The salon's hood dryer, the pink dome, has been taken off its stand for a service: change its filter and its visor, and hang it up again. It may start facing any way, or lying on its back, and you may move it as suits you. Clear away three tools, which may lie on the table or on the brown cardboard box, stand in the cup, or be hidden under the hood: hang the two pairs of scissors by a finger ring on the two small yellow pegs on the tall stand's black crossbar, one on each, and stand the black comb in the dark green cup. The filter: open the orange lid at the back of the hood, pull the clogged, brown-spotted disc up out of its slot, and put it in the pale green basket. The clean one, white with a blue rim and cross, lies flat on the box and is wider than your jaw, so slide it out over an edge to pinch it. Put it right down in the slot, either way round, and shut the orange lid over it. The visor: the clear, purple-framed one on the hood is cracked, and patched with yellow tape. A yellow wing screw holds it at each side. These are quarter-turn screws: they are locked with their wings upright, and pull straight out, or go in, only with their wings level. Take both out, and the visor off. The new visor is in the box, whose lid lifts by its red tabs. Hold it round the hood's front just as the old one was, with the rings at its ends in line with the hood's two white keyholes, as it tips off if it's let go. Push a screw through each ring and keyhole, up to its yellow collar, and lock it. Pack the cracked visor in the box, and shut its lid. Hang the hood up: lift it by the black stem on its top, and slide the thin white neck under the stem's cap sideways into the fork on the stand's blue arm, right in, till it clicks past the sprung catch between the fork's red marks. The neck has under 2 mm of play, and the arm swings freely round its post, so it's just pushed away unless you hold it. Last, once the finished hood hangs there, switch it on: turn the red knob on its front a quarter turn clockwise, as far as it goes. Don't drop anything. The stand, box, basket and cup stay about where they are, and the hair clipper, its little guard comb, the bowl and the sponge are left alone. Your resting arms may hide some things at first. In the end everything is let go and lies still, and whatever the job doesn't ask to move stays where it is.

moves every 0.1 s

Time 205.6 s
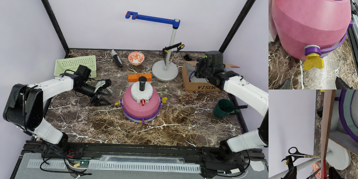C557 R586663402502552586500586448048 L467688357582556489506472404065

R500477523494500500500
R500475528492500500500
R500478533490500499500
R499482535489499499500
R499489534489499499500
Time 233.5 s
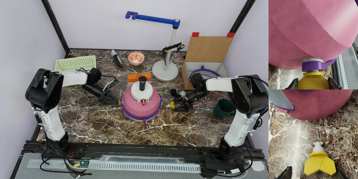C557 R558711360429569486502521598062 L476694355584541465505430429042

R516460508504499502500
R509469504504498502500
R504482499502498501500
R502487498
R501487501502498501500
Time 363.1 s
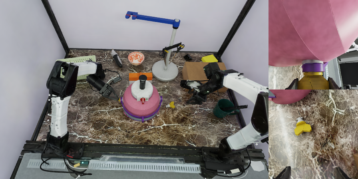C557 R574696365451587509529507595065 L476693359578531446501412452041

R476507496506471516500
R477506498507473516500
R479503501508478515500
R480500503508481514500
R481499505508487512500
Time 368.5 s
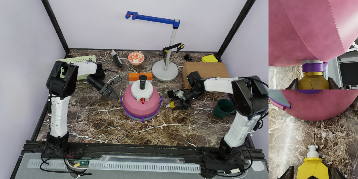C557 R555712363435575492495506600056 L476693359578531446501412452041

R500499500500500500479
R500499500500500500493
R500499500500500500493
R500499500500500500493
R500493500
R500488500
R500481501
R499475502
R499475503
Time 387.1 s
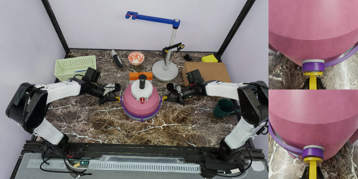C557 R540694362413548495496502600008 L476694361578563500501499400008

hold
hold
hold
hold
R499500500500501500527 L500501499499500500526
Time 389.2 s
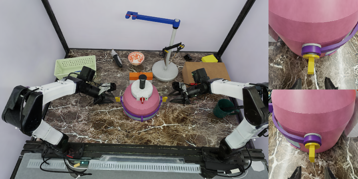C557 R547693362413549496498503600033 L469692360576566500504496400033

R503490499501498502500 L500485501503503497500
R500492498 L501487501503503496500
R500493498 L502487502503503496500
R500493499 L502487502503503496500
R500493499 L502487502502503496500
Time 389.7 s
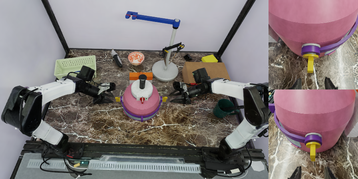C557 R548692362413549496497504600033 L469691360576565499502496400033

R500493500 L502488502502502497500
R500494501 L501492501502501498500
R500496502 L501496500
hold
L500502499
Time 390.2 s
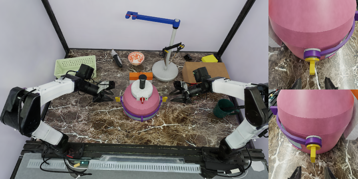C557 R548690362412548495496502600033 L469688360578563500501499400033

L500503500
L500503500
L500503500
L500502500
L500502500
L500502500
L500502500
L500502500
L500502500
L500502500
L500502500
L500502500
L500502500
L500502500
R499495504505500499500 L499502500
R498489509509500499500 L499502500
R496479517517500498505 L499502500
R494471523523500497505 L500502500
R493464528529500495506
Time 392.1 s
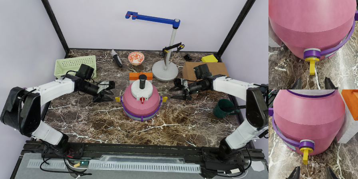C557 R547685367412548501496492600038 L469688360578563500501498400033

R492462531531501494500
R490463531532501493505
R490465531532502493500
R490465533532503493506
R490463535533504493500
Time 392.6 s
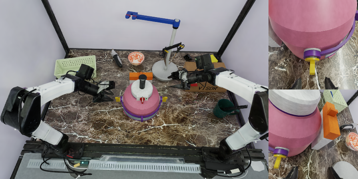C557 R544672377415551517495460592045 L469688360578563500501498400033

R490460537533506493505
R489457538534507493500
R490455539534508493506
R489452540534509494500
R489451542533510494506
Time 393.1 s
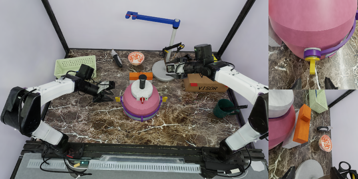C557 R540660388420548535494435576052 L469689361578563500501498400033

R489452543533511494500
R489454545532513494506
R488458547531514494500
R488459548530516495500
R488457548530517496500
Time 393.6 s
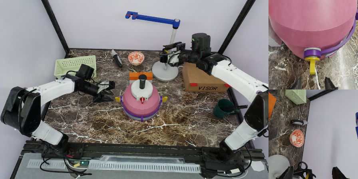C557 R535642403428537559494412548058 L469689361578563500501498400033

R489454548530519497500
R489451549530520498500
R488452550529521499500
R488454550529522499500
R490463546525521500500
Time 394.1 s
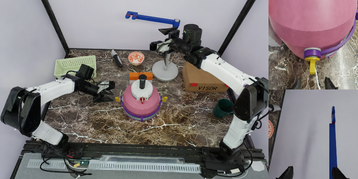C557 R529629419440519578496402521058 L469689361578563500501498400033

R492472539521519501500
R495477531517517502500
R497479525514515502500
R498480520511511503500
R498481516509509503500
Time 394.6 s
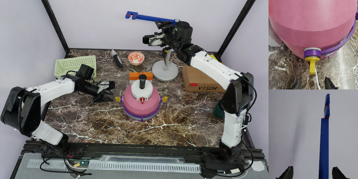C557 R526626429451510586495400508058 L469689361578563500501498400033

R498485513507507503500
R498488512506506503500
R497491511505505502500
R497493511504505502500
R498493510504505502500
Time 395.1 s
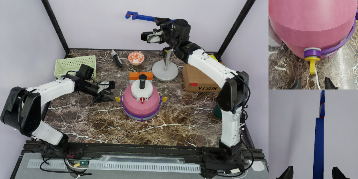C557 R524624433452506587496400505058 L469689361578563500501498400033

R499495507503505502500
R501497505502505501500
R502497504502505501500
R502497504502505501500
R502498504502505501500
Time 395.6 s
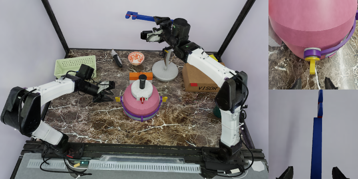C557 R524623434453505588497400504058 L469689361578563500501498400033

R501499503502504501500
R500498502502503501500
R499496500
R499494499
R500495500
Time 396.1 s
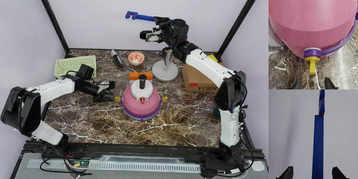C557 R524623435456504590497400503058 L469689361578563500501498400033

R500497500
hold
hold
hold
hold
R498498504
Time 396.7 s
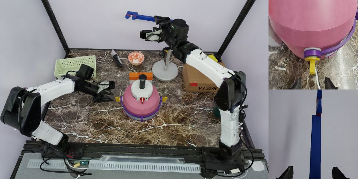C557 R524623435456503590498400502058 L469689361578563500501498400033

R496496508
R494497513
R493503515497499498500
R495511512496499497500
R496515511495499497500
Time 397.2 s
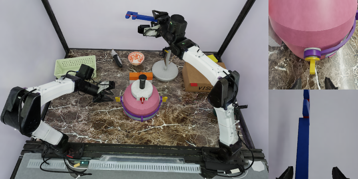C557 R522618439456498590500400498058 L469689361578563500501498400033

R497516509494499497500
R497511510495499497500
R497509508496499498500
R497510508496499498500
R497512508495499497500
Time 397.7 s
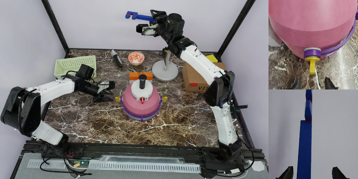C557 R520619441456499590500400499058 L469689361578563500501498400033

R497512509495499497500
R499512506495499497500
R501514504495499497500
R502513502495499497500
R502511502496499498500
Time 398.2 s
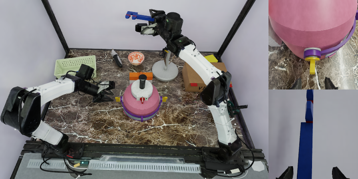C557 R519619443456500590499400500058 L469689361578563500501498400033

R502511502496499498500
R502510502496499498500
R502510502497499498460
R503507502497499499460
R502504502499500500464
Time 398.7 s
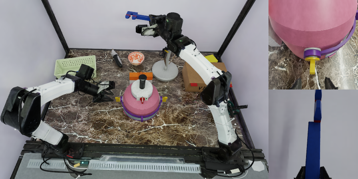C557 R519622444455504589498400503019 L469689361578563500501498400033

R501501501500500500489
R500500500500500500492
R500500500501500500492
R500500500500500500492
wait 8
R499500494500499500490
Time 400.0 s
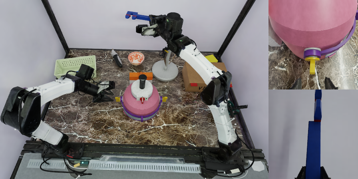C557 R519622444454504589498400503018 L469689361578563500501498400033

R498500487500497500490
R497501474500496499490
R497500462499496499490
R503500457498496498490
R508500456497496498490
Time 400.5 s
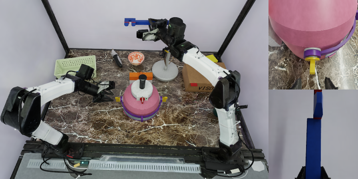C557 R518622435448501585499400501018 L469689361578563500501498400033

R511500461497491498490
R514500465498487498490
R514499469498483498490
R515499470498479498490
R517499473498477499490
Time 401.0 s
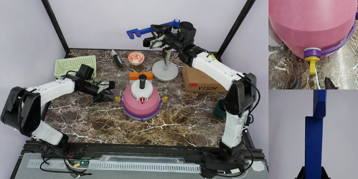C557 R519622422432502573499400501018 L469689361578563500501498400033

R519498473498476499490
R521498475498476499490
R523498477498476499490
R525497479498476499490
R527497480498475499490
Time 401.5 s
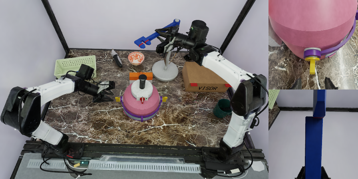C557 R524622412411502545498400501018 L469689361578563500501498400033

R528497483498477500490
R529496486498479500490
R527496491498483500490
R524495495497486500490
R518495500497492500490
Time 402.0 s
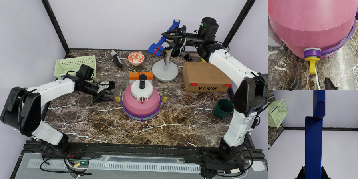C557 R531622404402502518498400500018 L469689361578563500501498400033

R514495504497497500490
R510494507497502500523
R509494509497503500523
R508494509497504500520
R503496506497503500500
